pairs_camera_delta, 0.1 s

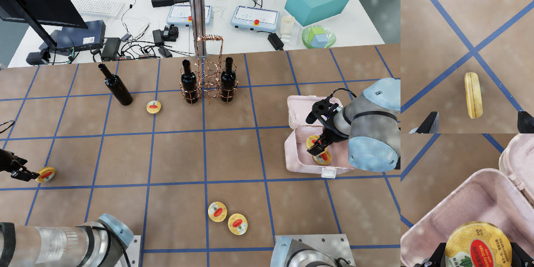R 423 42 679, 6 41 91, 71 -66 25, 72. L -660 142 728, 5 41 91, -79 -54 29, 88. Camera 789, -5 -41 -91

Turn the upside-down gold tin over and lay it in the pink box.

R: position x=+0 y=+11 z=+21 rotation rx=-0.2 ry=-0.1 rz=+0.1 grip=-40 | L: position x=+0 y=+0 z=+0
